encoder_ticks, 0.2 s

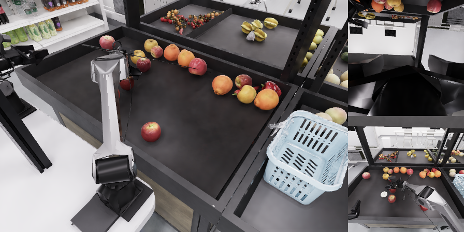R joints 44 149 -116 0 25 20, 453 140 76, 45 41 -79, -45 87 19, 85. L joints 2 0 2 8 12 -11, 183 312 272, 99 8 -13, -9 99 -8, 86. Camera -153 -583 700, 57 42 -70, 58 -81 0
2550,3740,733,2046,2327,2277,85,2076,2048,2069,2133,2185,1922,86

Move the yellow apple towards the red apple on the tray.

2524,3658,841,2043,2327,2287,85,2076,2048,2069,2133,2185,1922,86
